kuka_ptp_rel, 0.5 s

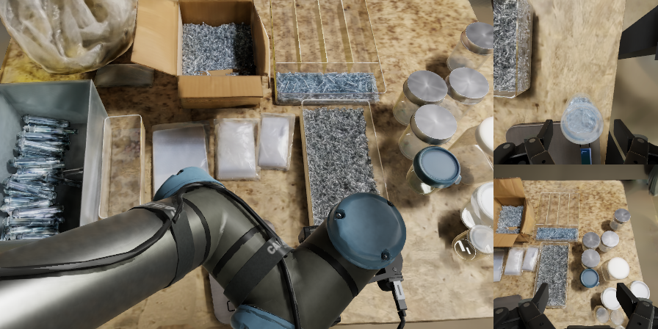R joints -72 -54 -110 -79 83 16, 375 -356 436, 49 1 -87, 0 -100 -1, 88. L joints -139 -98 -123 -49 92 37, 203 -126 71, 0 0 -100, -100 -7 0, 80. Camera 82 4 747, 46 -5 -88, -6 -100 2

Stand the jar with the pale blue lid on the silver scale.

L: PTP_REL {A1 0.03, A2 -0.40, A3 -0.03, A4 0.17, A5 -0.10, A6 0.03}
L: GRIP(37.4)
